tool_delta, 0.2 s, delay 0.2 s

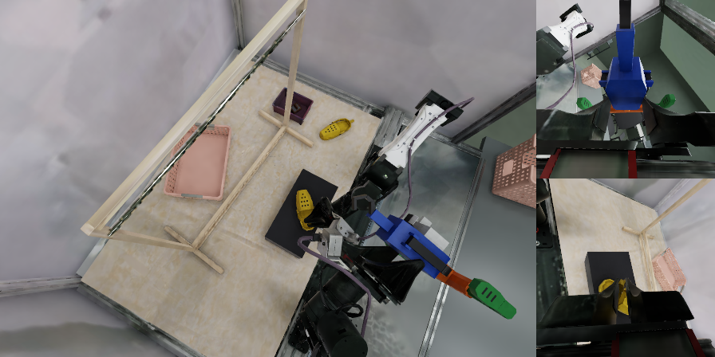R 126 812 119, -76 42 -49, -65 -50 57, 14. L 246 512 14, 71 -21 68, 12 -91 -40, 62. Camera 1007, 0 95 31, 100 0 0

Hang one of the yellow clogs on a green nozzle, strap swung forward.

R495536491502508570486 L500500500500500500460
